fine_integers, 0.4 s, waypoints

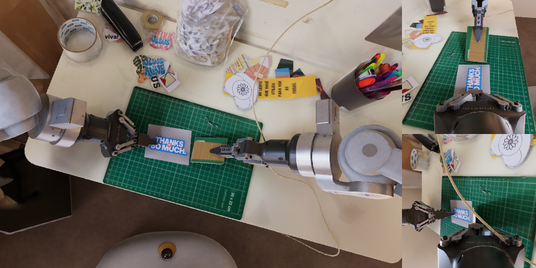R 400 -96 49, 14 70 -70, -13 -69 -71, 2. L 421 27 12, -7 -73 -68, -100 10 0, 0. Camera 303 2 700, 20 -11 -97, -2 -99 11
39965,-9557,4873,-23428,2166,-985,154,42120,2721,1178,16349,-18030,7232,0

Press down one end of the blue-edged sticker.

39728,-9847,5848,-23423,2147,-971,0,42051,3009,720,16430,-18137,7185,0
